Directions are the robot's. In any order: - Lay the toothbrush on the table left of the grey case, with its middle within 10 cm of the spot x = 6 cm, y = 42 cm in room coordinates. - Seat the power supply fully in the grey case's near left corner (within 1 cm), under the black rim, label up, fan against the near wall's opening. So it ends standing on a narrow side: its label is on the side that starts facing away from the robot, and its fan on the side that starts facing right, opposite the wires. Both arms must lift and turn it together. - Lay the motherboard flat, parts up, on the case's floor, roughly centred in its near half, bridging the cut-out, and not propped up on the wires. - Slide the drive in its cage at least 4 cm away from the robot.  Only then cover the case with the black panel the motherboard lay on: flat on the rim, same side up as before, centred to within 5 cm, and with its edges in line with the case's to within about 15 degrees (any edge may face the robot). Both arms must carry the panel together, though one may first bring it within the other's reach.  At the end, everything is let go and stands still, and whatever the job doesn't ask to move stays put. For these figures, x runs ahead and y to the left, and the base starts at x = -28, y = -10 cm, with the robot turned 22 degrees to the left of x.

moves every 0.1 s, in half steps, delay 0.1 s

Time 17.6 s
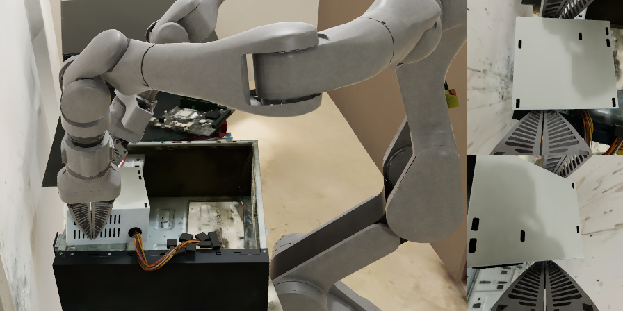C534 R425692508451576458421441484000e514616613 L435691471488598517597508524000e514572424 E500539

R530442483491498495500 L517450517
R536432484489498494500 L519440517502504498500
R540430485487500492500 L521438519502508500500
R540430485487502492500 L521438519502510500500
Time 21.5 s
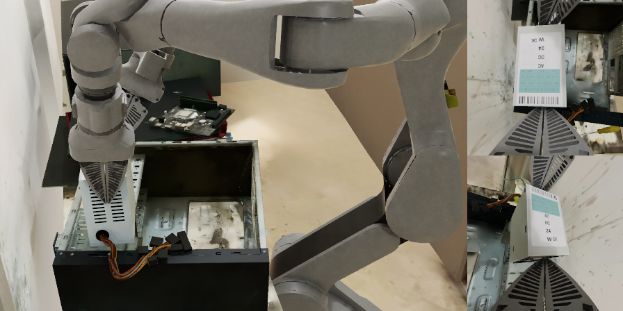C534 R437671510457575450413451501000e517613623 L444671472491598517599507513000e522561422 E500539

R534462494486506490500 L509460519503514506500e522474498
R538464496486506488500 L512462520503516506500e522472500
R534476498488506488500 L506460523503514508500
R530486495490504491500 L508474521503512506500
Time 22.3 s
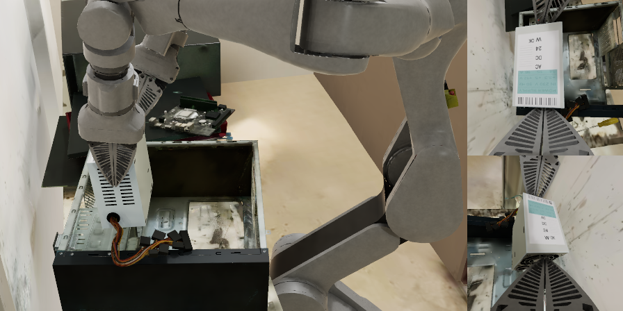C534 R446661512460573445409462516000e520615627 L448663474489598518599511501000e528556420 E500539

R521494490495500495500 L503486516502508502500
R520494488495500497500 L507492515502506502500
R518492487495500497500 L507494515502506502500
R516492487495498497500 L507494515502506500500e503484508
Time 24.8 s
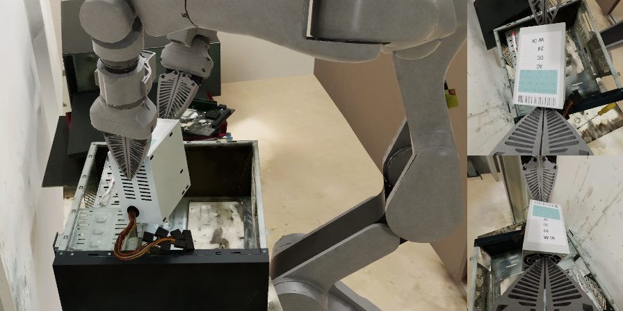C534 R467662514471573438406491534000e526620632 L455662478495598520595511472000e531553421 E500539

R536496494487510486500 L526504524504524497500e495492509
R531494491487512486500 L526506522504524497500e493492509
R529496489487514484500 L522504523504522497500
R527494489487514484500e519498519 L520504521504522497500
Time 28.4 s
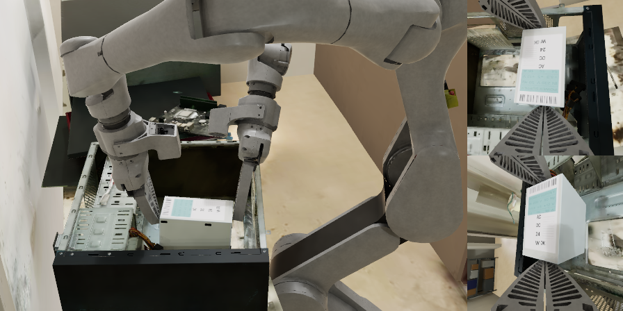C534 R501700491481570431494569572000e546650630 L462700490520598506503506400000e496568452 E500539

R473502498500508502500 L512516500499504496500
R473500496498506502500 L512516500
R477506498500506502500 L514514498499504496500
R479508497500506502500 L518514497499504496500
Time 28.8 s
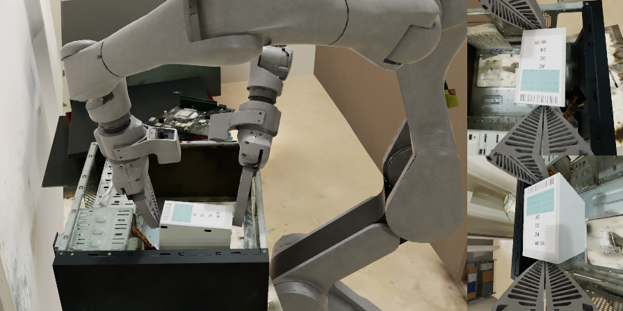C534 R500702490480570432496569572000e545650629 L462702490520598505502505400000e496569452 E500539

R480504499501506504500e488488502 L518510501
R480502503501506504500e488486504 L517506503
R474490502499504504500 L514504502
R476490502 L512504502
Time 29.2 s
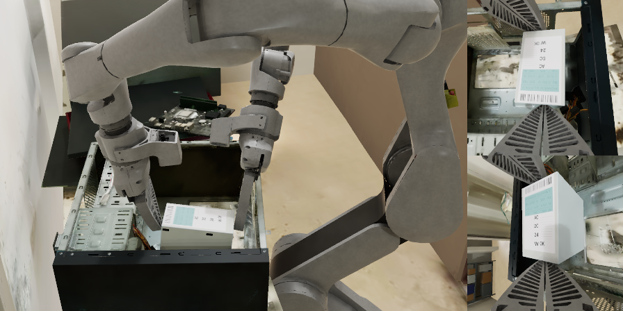C534 R501703489480571432497569573000e544649629 L462703489520598504501504400000e495570453 E500539

R476494504 L512504502
R476494504 L514504502
R476494504 L514504502
R476494504 L514504502
R476494504 L514504502
R478498502 L514508500497502496500
R478500500 L513510496495502497500
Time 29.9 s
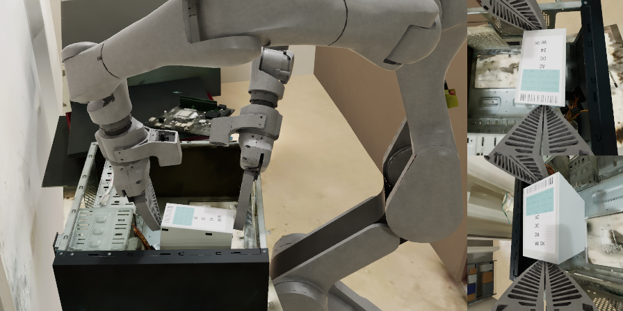C534 R501703489480571432497569572000e543649629 L462703489520598504501504400000e495570453 E500539

R480508491 L512514490487502496500
R481514485 L514520486481500497500
R483516483e486500486 L513522484479500497500
R487518480e485500484 L515522481479500495500
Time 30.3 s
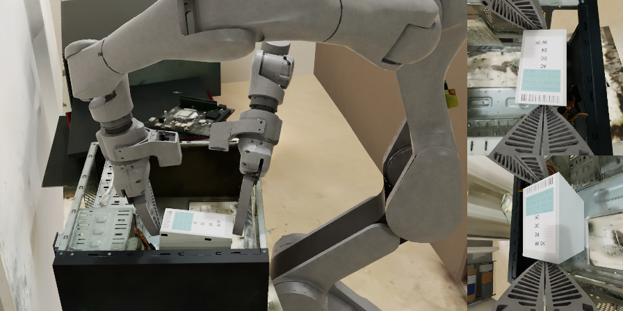C534 R500705487479571432497569572000e543650627 L462705487520598496501496400000e494570457 E500539

R483508481 L511522478477502498500
R482504479 L508522476477502498500
R482502479 L510522472477500498500
R483498481 L511524466477500498500
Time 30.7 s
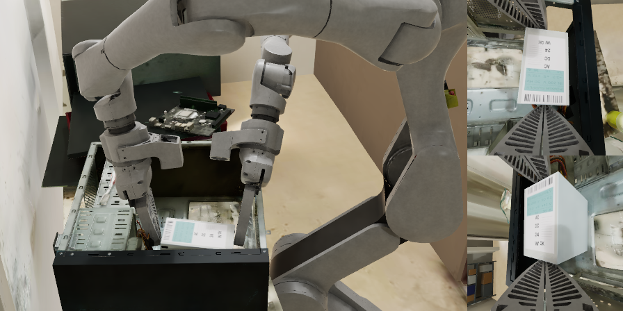C534 R501708483479570432497569572000e541651624 L462708484520596482500481402000e492571465 E500539

R481496481 L509518458477500498500e493512556
R481498481e477492482 L510512460479500497500e495508558
R478498488e478488488 L505504481488502498500
R476496490 L503502483489502498500
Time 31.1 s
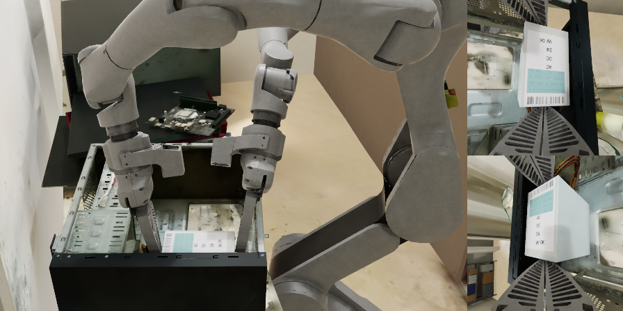C534 R501708478480570432497569572000e538651620 L463712477521592468501467406000e490573475 E500539

R480496489 L507504481489500498500
R482498491 L511504480489500498500e500508535
R482500491 L511504482491500497500e502506536
R481502493e482488491 L505500493493502497500
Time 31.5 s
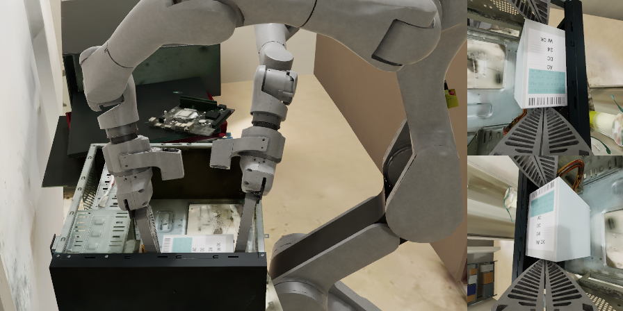C534 R501707474479570431497569572000e536651617 L463712473521590461501460408000e490574480 E500539

R481502495e480486491 L507502493493502497500
R481496493 L508504487491500497500
R481498495 L508502488
R482498501 L509502494
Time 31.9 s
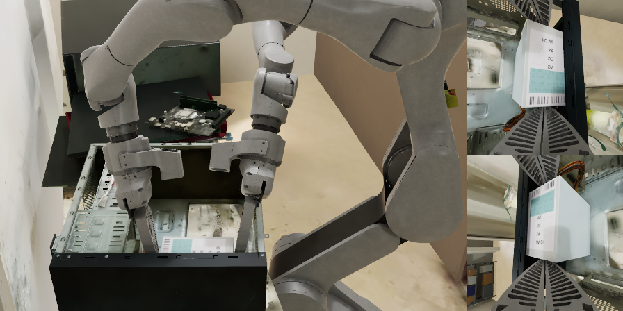C534 R501708473479570432497569572000e534649616 L463712472521588457500456410000e490575483 E500539

R482498503 L510504496
R483498505 L509504494
R483498505 L509504494
R483498505 L510502496
R483500505 L510502496
R483500505 L510504496
R483498509 L508502501
R486498514 L507502507
R495496509 L503500508
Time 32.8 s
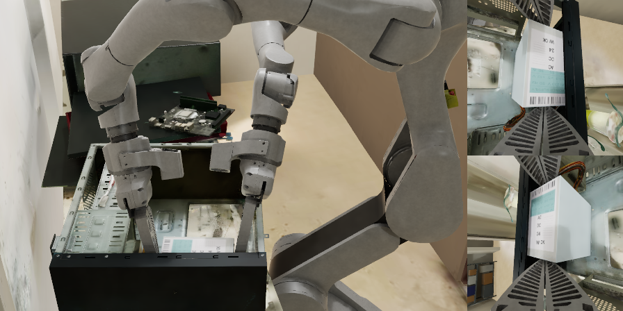C534 R501708473479570432497569572000e534649616 L463711472521588457501456410000e490576484 E500539

R506496499 L497498507
R509488515e494486513 L498500502
R512482533e497476533
R507474554 Le502498512
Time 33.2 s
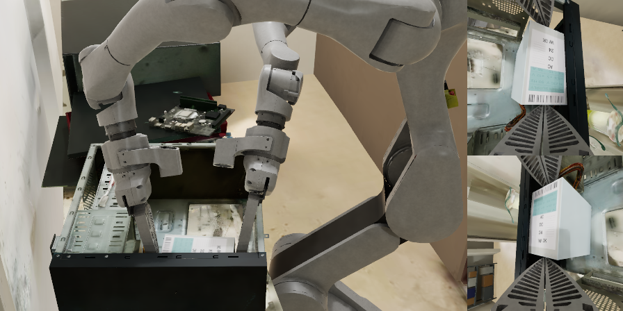C534 R502705475477570432497569572000e534648619 L462711473522587457500455410000e490576485 E500539

R511474563 Le502498514
R496494561502498498500 L506500501
R479510554501496496500 L512498500
R463526545499494494500 L520500499
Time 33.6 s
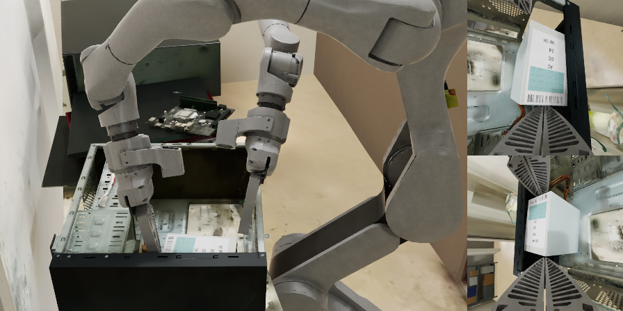C534 R502702485478570432498570572000e537643628 L464711474522587457500456410000e491576486 E500539

R459538535499492492500 L526500496
R464552526503488493500 L530500495
R468558517506484497500 L529498493
R481560505508482499500 L527498493
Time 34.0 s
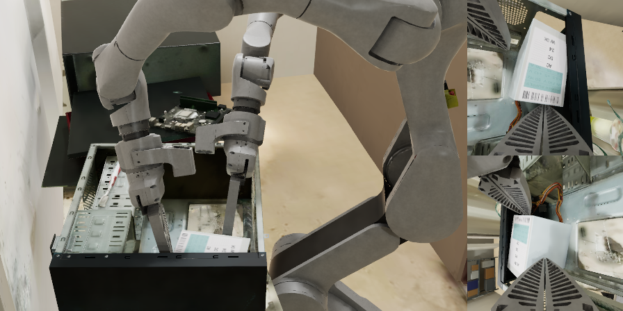C534 R494710492486571431497570572000e536639631 L470711474522587457500456410000e492572486 E500539

R494558499508486499500 L521500494
R499548496506488499500e489516471 L515500493
R503540495504492499500e498520478 L511500494e502492488
R507532491 L507500495e500494488
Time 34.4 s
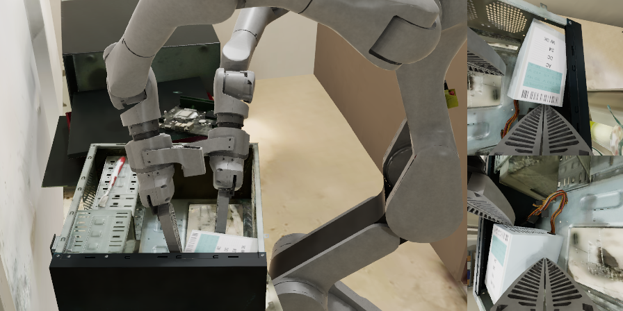C534 R491720492491574433491566574000e532640626 L474711474522587457500456410000e492569485 E500539

R507526493 L507502495
R507522495 L507502493
R510520496 L505500495
R512520498 L505500495
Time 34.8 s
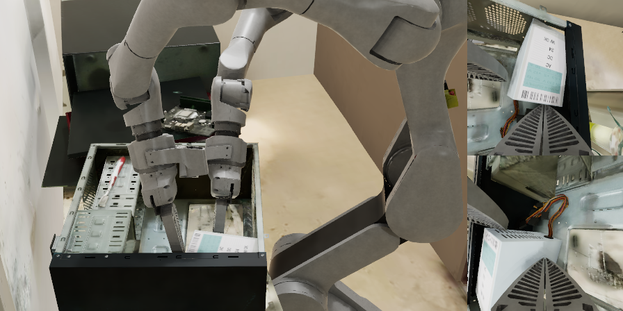C534 R489724490491574433491566574000e532642623 L475711474522587456500455410000e492569483 E500539

R512516500 L503500495
R514516500 L504500497
R512518498 L506502497
R512520498 L506502497
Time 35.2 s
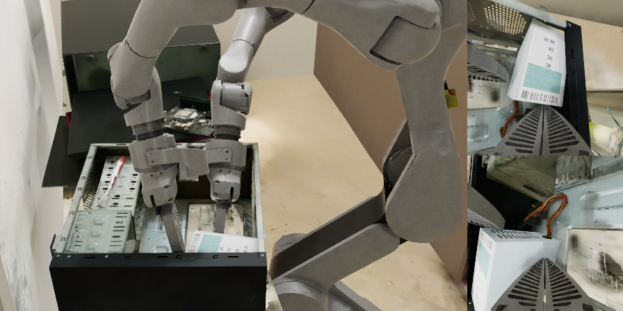C534 R489726490491574433491566574000e532643622 L475711473521587456500455411000e493568483 E500539

R512516498 L506500499
R514512500 L506502499
R512508502 L504502497
R512508502 L504502497
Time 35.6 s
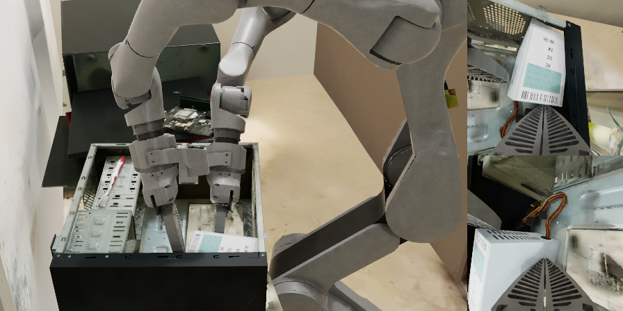C534 R489727489491574433491566574000e532644622 L475711473521587456500455411000e493568483 E500539

R512508502 L504502497
R512508502
R508506501
R504504501
hold
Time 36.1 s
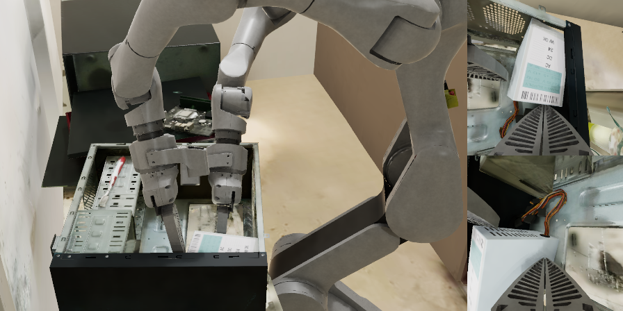C534 R490728489492574433491566574000e532644622 L475711473521587456500455411000e493568483 E500539

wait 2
R499500494 L500500500
R496500488 L498500498
R494502479 L495500495
R491502473 L494502491
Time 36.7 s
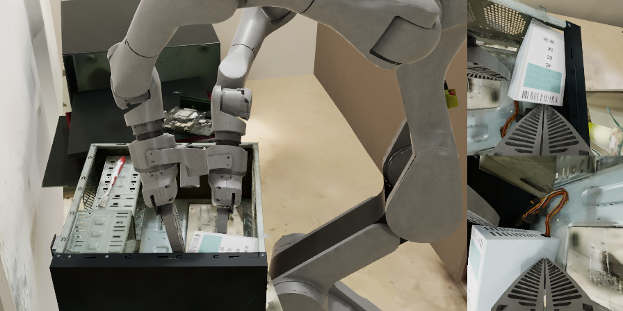C534 R490728489492574433490566574000e532644621 L475711473522587457500456410000e493568483 E500539

R495500470 L498502488
R497498472 L500502486
R495494481 L500500490
R495492481 L503500491
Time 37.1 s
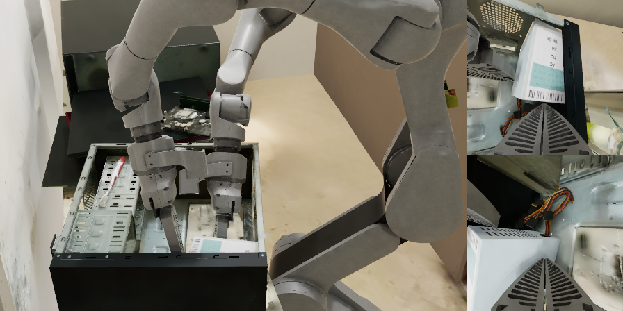C534 R490730484493574434490566575000e530645616 L475711472522587457500455410000e492568483 E500539

R495492481 L501500494
R495492481 L501500494
R497492484 L503500493e500496486
R502492486 L505500493e501494484
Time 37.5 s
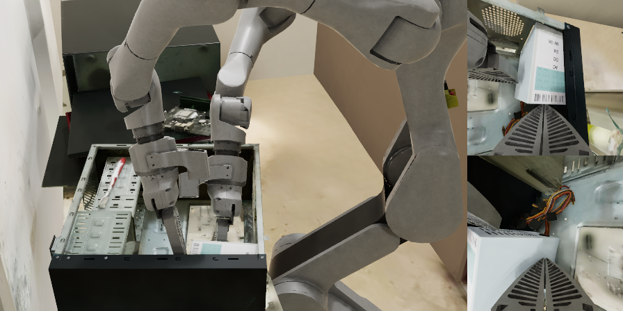C534 R491730481493575434490566575000e530646614 L476711471522587457500456410000e492568482 E500539

R502492489 L507500493
R503492491 L507500495
R503492493 L510500496
R501494496 L508500499
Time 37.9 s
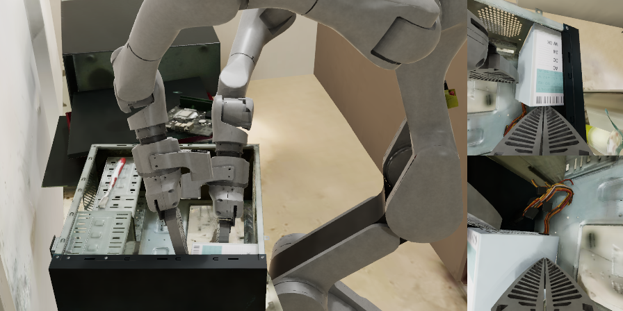C534 R492730480493574434490566575000e530647614 L477711470522587456500455411000e493567480 E500539

R497494496e506508499
R495494497
R496494499
R496494499
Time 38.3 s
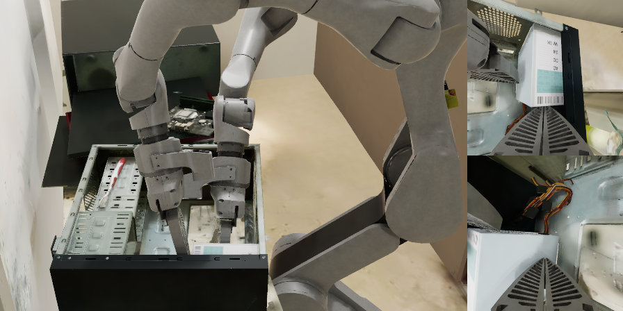C534 R492730480493574433491566575000e531648614 L478711470522587456500455411000e493567480 E500539

R496494499
R494494499
R496496499
R496498499
R496498499
R498494502 L498498500503502504500
R499490506 L494498503505504507500
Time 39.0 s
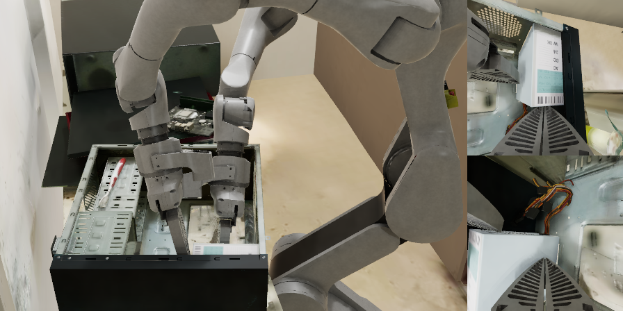C534 R492729480493574433491566574000e531647614 L478711470521587456500455410000e493566480 E500539

R498482514 L485496509507508517500
R498476523500498502500 L475496510509512527500
R498468535 L465496510510512533500e522456454
R500464545502496502500 L462496513512508534500e519466446
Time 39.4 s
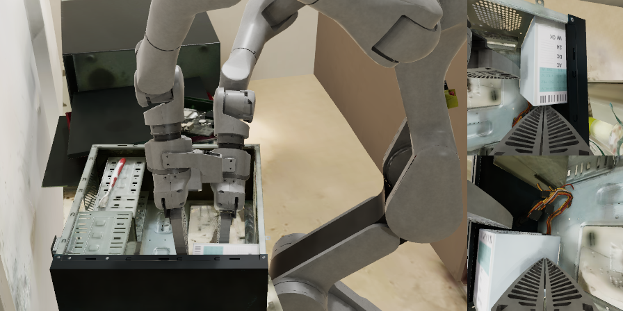C534 R492725482492573433490567574000e531645617 L475712472507592460499460408000e496559477 E500539

R500466559509494503500 L464506514512504536500
R502470569513494502500 L463514510512506536500
R500480545508496501500e506486523 L477510508508504521500e499506472
R494482546509496503500e505486519 L475512508508502521500e493518471
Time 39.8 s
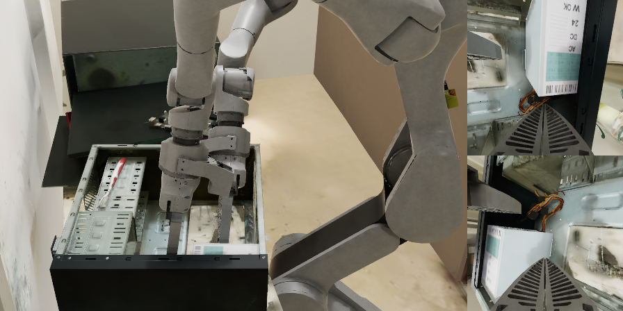C534 R492718492494577436486563576000e531640624 L469713474484593468503468405000e498556470 E500539

R502484560514494502500 L463524506509504531500
R502486544510496500500 L481518505506502521500
R491480544511496502500 L475514508505502517500
R492474560514492502500 L453514510506506523500e483538485
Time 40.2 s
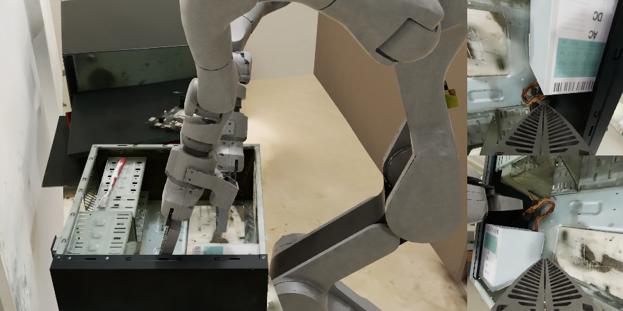C534 R492715501495581441484557580000e531636628 L463716475468591473507474404000e496560467 E500539

R491478542511494502500 L470512505505504515500e488534478
R489476542511494502500 L473510498504500510500
R491470556514490502500 L451504500502502514500
R489478542511492502500 L460502501502500510500
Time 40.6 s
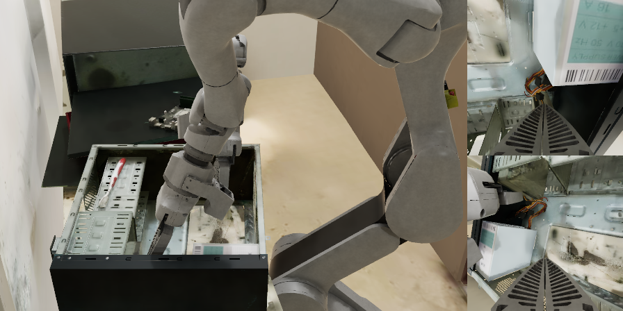C534 R492710511498585448479551584000e529630630 L456718477458588477507478403000e494565464 E500539

R485474541511492502500 L457500499501502508500e497518482
R487466555516488499500e474436504 L445500499502502510500e496522476
R486474539512492500500e478442504 L459502499501500508500
R485472541513492502500 L471502497501500506500
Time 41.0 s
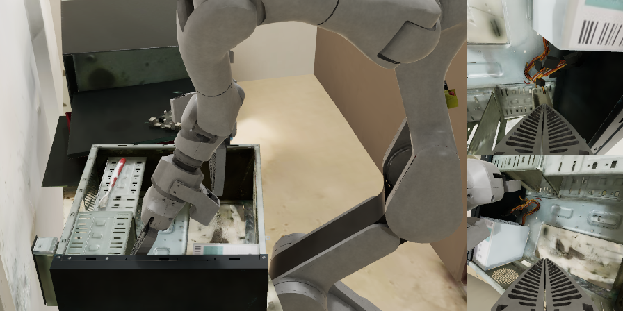C534 R489705519501589455474544586000e526621632 L448719477453586479507479402000e493568462 E500539

R491466554514488500500 L469500497501502506500
R491476542510492500500 L473498498e500514476
R493480544513494502500e488440502 L494490501502498500500e506506464
R498476559518492501500e488424502 L508484501503494495500
